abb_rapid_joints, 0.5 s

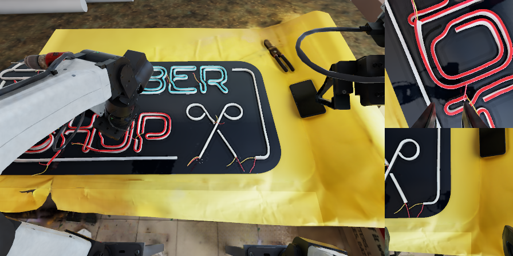R joints -12 76 98 -85 -6 -12, 267 -271 315, 46 1 -89, 2 -100 0, 98. L joints -16 95 74 -67 -27 -85, 310 219 129, 15 42 -89, 93 -36 -1, 24. Camera 47 -2 566, 52 2 -86, 2 -100 -1
T_ROB_R: MoveAbsJ [-12.4,75.9,98.0,-85.3,-5.9,-11.9], vmax, fine, tool0;
T_ROB_R: g_MoveTo 98.2;
T_ROB_L: MoveAbsJ [-16.2,95.5,73.8,-66.8,-26.6,-84.9], vmax, fine, tool0;
T_ROB_L: g_MoveTo 24.2;

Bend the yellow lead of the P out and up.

T_ROB_L: MoveAbsJ [3.7,76.7,61.9,-55.0,-6.9,-17.1], vmax, fine, tool0;
T_ROB_L: g_MoveTo 30.3;
